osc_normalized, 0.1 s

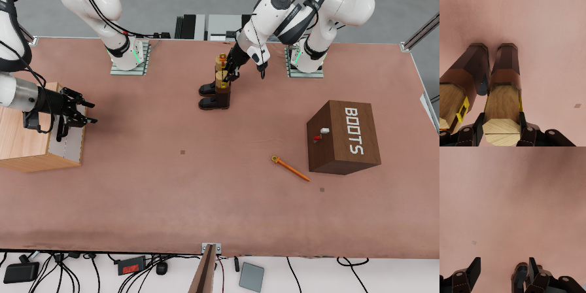R 489 -453 286, -19 44 -88, -94 -33 4, 66. L 270 49 240, 2 -41 -91, 100 4 0, 46. Camera 836 32 936, -32 -1 -95, -2 100 0

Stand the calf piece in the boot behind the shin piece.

[0.000, 0.000, 0.000, 0.000, 0.000, 0.000, -0.49, 0.000, 0.000, 0.000, -0.004, -0.002, 0.005, 0.88]
